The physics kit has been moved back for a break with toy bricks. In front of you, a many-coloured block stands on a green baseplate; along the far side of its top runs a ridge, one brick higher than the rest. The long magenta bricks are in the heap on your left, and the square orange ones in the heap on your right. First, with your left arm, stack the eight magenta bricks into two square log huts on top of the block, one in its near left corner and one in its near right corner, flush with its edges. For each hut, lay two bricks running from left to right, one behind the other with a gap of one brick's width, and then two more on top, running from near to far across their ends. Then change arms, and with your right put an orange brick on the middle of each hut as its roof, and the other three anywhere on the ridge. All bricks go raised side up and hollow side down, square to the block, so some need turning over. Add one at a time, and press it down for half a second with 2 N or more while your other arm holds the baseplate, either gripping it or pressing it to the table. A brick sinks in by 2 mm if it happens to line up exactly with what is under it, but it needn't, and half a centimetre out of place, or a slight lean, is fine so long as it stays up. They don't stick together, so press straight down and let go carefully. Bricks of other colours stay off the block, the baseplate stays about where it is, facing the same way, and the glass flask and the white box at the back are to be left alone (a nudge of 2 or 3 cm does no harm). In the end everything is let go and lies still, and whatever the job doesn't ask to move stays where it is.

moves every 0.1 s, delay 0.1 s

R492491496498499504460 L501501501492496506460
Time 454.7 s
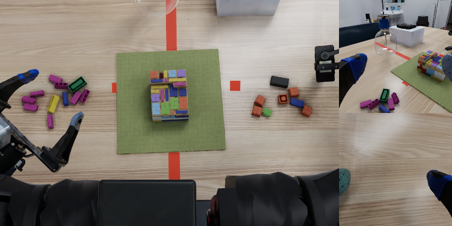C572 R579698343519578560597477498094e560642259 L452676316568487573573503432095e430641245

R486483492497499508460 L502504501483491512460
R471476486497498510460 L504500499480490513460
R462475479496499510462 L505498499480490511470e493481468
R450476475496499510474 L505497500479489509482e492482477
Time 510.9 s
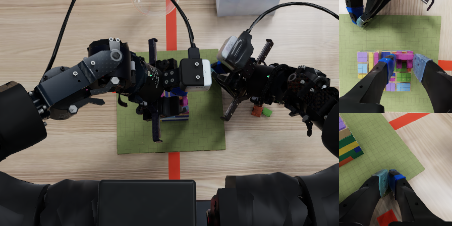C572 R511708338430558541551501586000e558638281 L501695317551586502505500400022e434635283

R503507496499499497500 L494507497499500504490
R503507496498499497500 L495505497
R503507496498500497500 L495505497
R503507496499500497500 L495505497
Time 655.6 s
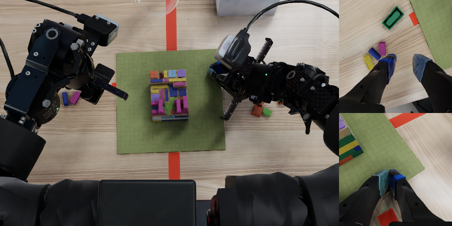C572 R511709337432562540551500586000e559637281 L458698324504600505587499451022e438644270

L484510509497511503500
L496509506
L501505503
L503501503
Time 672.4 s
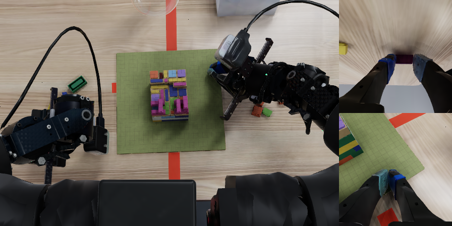C572 R511708337432562540551500586000e559637281 L434710300450587500500500400024e425635272

L501500500500500500508
hold
hold
hold
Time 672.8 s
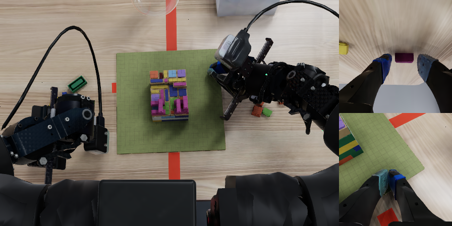C572 R511708337432562540551500586000e559637281 L434710301450586500501500400033e425635272

L501494500
L500488500
L500485501501500489500
L499484503501500479500
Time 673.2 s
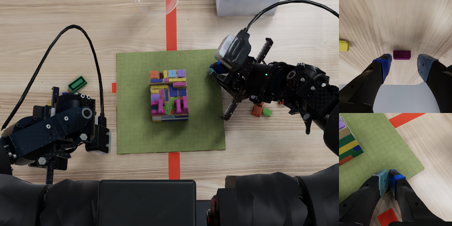C572 R511708337432562540551500586000e559637281 L436707300453588499500499400033e423634271

L497483503500500476500
L499483502500500475500
L496484503500499475500
L493484503500499476500
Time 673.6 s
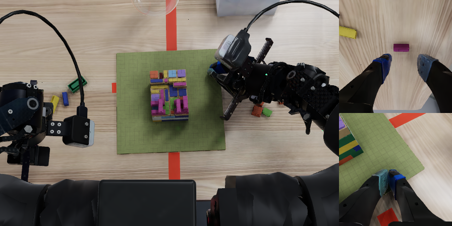C572 R511708337432562540551500586000e559637281 L436702300487599499500499400033e412623266

L489489502500499476500
L485495502500499476500e489476495
L480501502500499478500
L480505501499499478500
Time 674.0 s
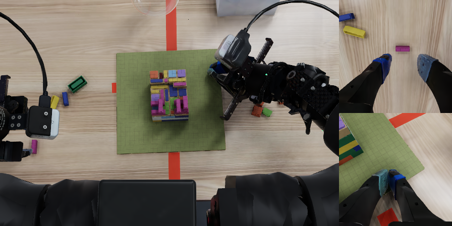C572 R511708337432562540551500586000e559637281 L435698301525597500499501400033e407613262

L485509500499499488500
L490512502
L501507502
L500502501
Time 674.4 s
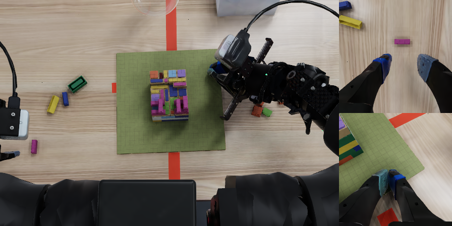C572 R511708337432562540551500586000e559637281 L430701300540592500500500400033e407614263

L498500501
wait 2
L498500501
hold
L505506501
L511512501
L510514499
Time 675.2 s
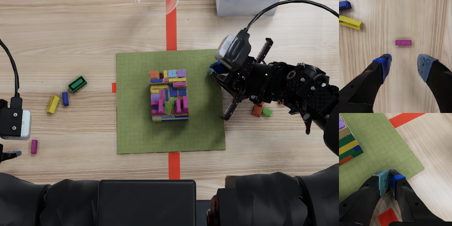C572 R511708337432562540551500586000e559637281 L431703301539592501500501400033e408615264

L505512497
L499510498
L501508499
L501506499
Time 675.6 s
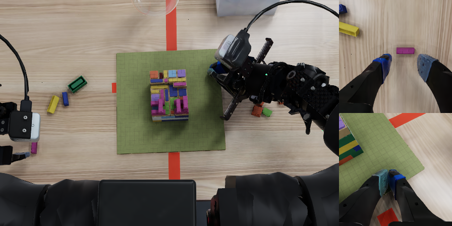C572 R511708337432562540551500586000e559637281 L433707301539592501500501400033e410618265

L501504498
L501502498500499500480
L502501498500499500480
L501501499500500500489
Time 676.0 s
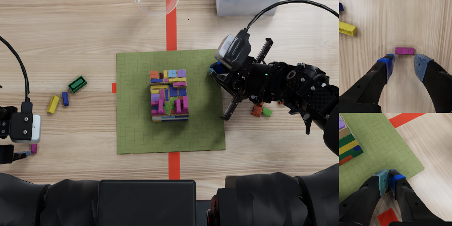C572 R511708337432562540551500586000e559637281 L432708301539592501501501400023e410619266

L501501499499500500492
L501501499499500500492
L502500500500500499492
hold
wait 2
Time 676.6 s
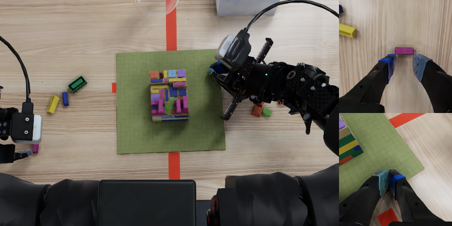C572 R511708337432562540551500586000e559637281 L433708301539592501501500400022e410619266

hold
L500501500500500500514
L500500500500500500508
L500500500
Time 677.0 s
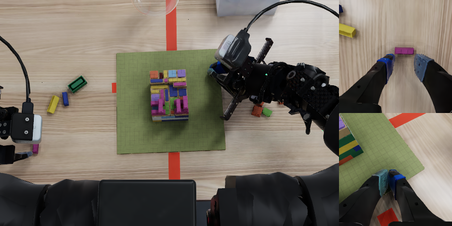C572 R511708337432562540551500586000e559637281 L433709301540592501501500400028e410619266

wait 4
L500500500
L500501500
hold
hold
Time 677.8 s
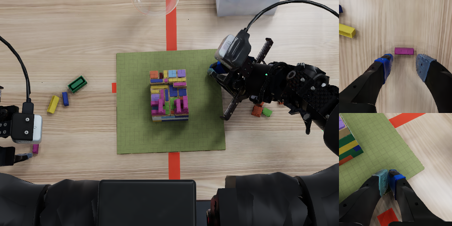C572 R511708337432562540551500586000e559637281 L433709301539592501501500400030e410620266

L500501500500500500484
L500501500500500500484
L501500500500500500490
L501500500500500500492
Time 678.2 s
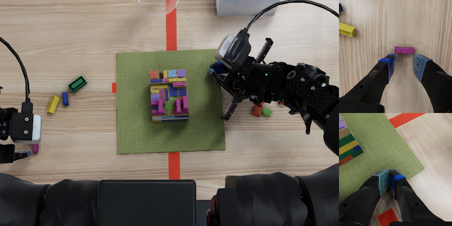C572 R511708337432562540551500586000e559637281 L433709301540592501501500400022e410620266

L500501500500500500492
L500501500500500501492
hold
hold
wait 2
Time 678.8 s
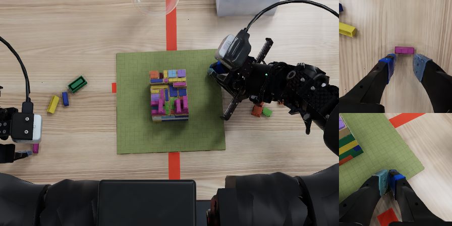C572 R511708337432562540551500586000e559637281 L433709301539592501501500400022e410619265

L499495499
L499490499
L502482500
L503476503
L517469506500499499490
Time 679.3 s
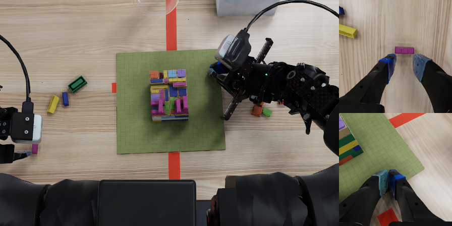C572 R511708337432562540551500586000e559637281 L434705300538592500501500400022e409617264

L528464510
L543467513502499498490
L547475511
L552483510
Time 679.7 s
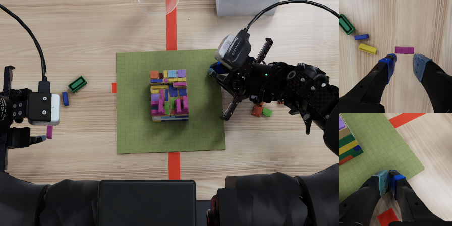C572 R511708337432562540551500586000e559637281 L444694304537593502504500400022e407613265

L557485515501500497490
L556490515
L555492515
L553496514501499499490
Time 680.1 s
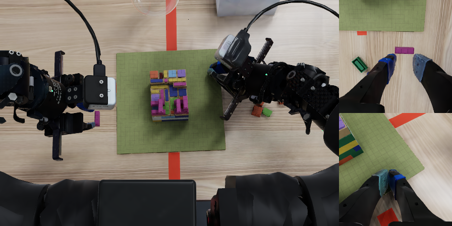C572 R511708337432562540551500586000e559637281 L465690309538592502505500400022e412619272

L551498514
L540501510
L528503508500499499490
L512506504e512511502
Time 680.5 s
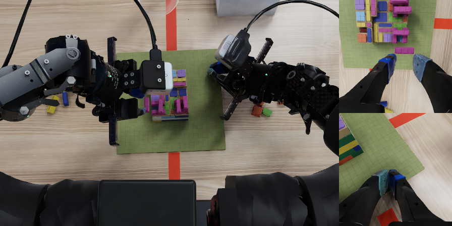C572 R511708337432562540551500586000e559637281 L484690314540592503506501400022e422627280

L503507503e506508498
L499505502
L499501502
hold
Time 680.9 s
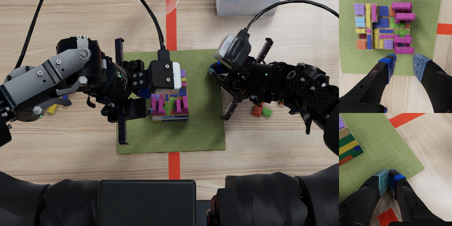C572 R511708337432562540551500586000e559637281 L486692315539592503507500400022e425630281

hold
hold
L500501501
L500503502500501500490
L500505501
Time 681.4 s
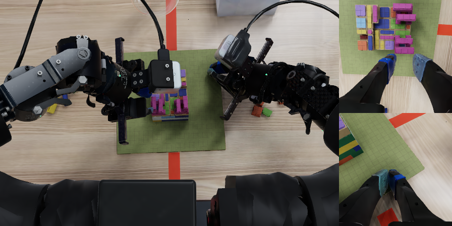C572 R511708337432562540551500586000e559637281 L486692315539592503507500400022e425630281

L502506500
L501506500
L501507498
L500504498
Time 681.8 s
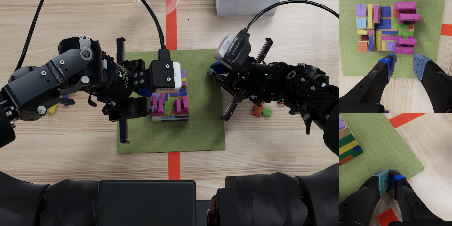C572 R511708337432562540551500586000e559637281 L486694316539592503506501400022e426631281

L501502498
hold
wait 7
L500501499499500500490
hold
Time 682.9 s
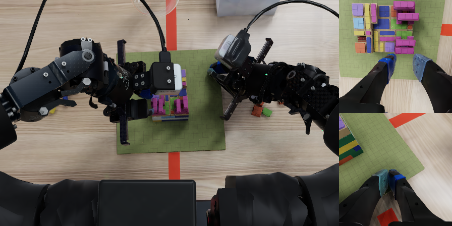C572 R511708337432562540551500586000e559637281 L486695315539592503506500400022e426631281

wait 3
R501501500
R501502499
R502505498 L498502500
R503508496 L496503499500500501490
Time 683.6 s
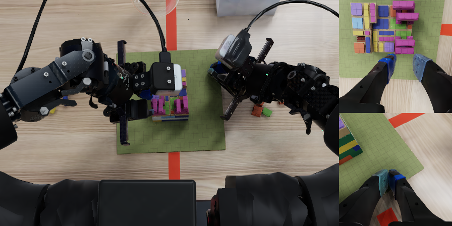C572 R512708338432561540551500586000e559637281 L486696315539592502506500400022e426631281

R502507496 L494505498499500503490
R502507495 L493506497499500504490
R502507495499498498500 L493506498499500503490
R502507495498498498500 L493505498500500503490
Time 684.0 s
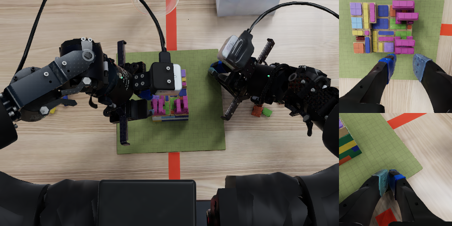C572 R512708338430559542551500586000e558638281 L486696315539592502506499400022e426631281

R502507495498499497500 L493505497500500503490
R502507495498499497500 L494505497499500503490
R502506495498499497500 L494505497
R503507495498499497500 L494505497
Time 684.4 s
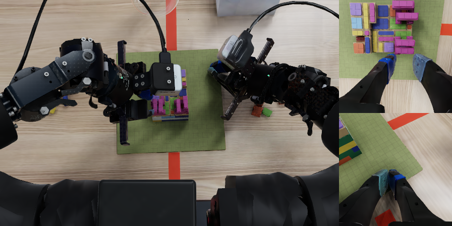C572 R511708338430558541551500586000e558638281 L486696315539592502506499400022e426631281

R503506495 L494505497
R503506495 L495505497
R503506495 L495504498
R503506495 L495504498
R502506495 L495504498
R502506495 L495504498
R503506495 L495504498
R503506495 L495504498
R503506495 L495504498
R503506495 L495504498
R503506495 L495504498
R503506495 L499501499500500501490
R502506495 L502498501500500499490
R503506495 L502498501
R503506495 L501499501
R501501498 L501499501500500499517
R500497500 L501499501500500499517
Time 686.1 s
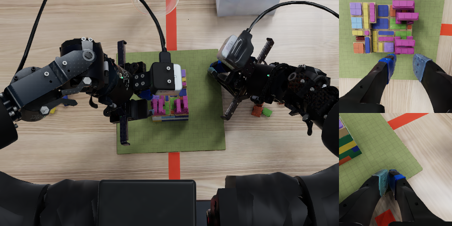C572 R511708338431559541551500586000e558637281 L486696315539592501506499400024e426631281

R499491500 L503495501500500499513
R499486500 L506488504501500497500
R503479500 L505483504502500497500
R503473500502501503500 L504478505502499497500
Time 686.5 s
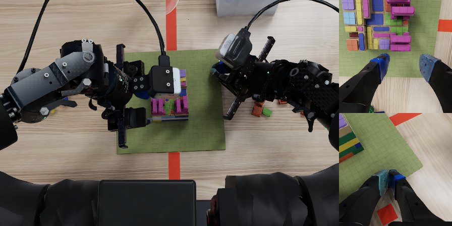C572 R512707337433564538549500587000e562636280 L485696313537593500505498400038e426631281

R519473492499500498523 L502476512502494491461
R532476484495499493523 L500476518503489486461
R543483480494498491516 L491484528504486484475
R543488479495497491500 L488492532504486484500
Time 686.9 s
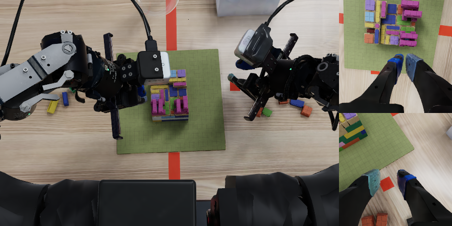C572 R523699332439571535549500587021e573629275 L484689317547588506514499401002e422629279

R545495477494498490500 L484505535504486485500
R546498477494498490500 L484514533505486485500
R545501476494498490500 L487523526505485485500
R547502476494498490500 L492525522506486485500e512510502
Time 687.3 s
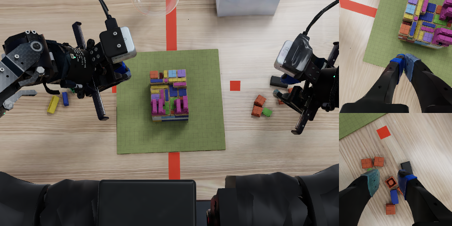C572 R543699324451583526546499589021e581620271 L477693329561577521533500405000e421630276

R538501480494498489500 L495528517506486486500e516513503
R529500485494499489500 L495530514507486487500
R512503493497499495500 L499521508504491491500
R501506500 L500514503501497497500
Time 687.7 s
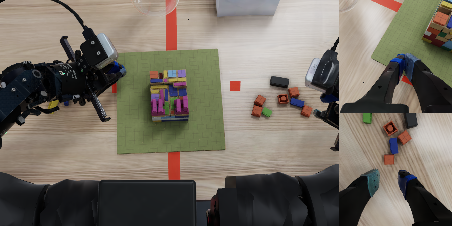C572 R558700316466592517544499590021e584615268 L474705334567563538549500413000e427635277

R496504503 L503500507502499498500
R496500503 L505495507502500497500
R496498504 L504493506502500497500
R496498504 L504493506
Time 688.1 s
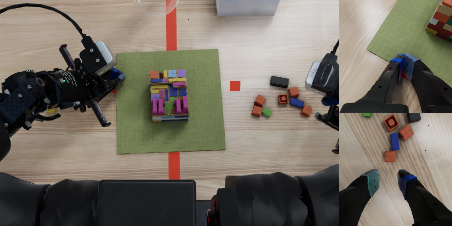C572 R559702316466593517544500590021e584616268 L473709334567563539550500414000e430637277

R496498503 L504493505
R495497503 L504494505
R497498502 L504494505
R498499501 L502497503
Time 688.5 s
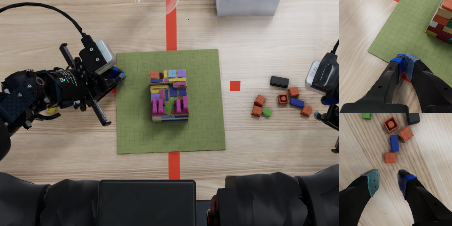C572 R558702316465592517544500590021e584616268 L473708334568562539550500414000e430637277

L501498501
hold
hold
hold
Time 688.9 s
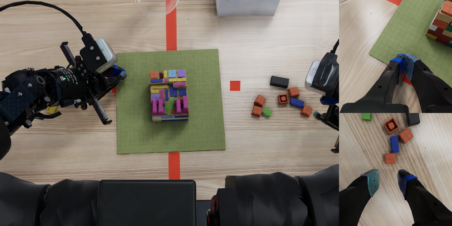C572 R558702316465592517544500590021e584616268 L474707335568561540550500413000e430637277

hold
R495506503500499500500
R490513506
R492514505
R499512502
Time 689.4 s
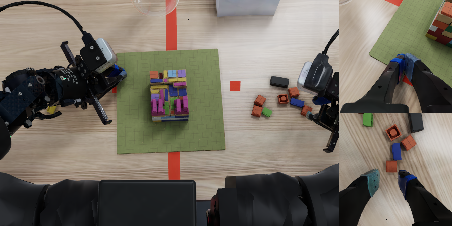C572 R555705317464592516543501591021e582619270 L474707335568561540550500413000e430637277

R503509501
R503508500
R500505501
R501504501
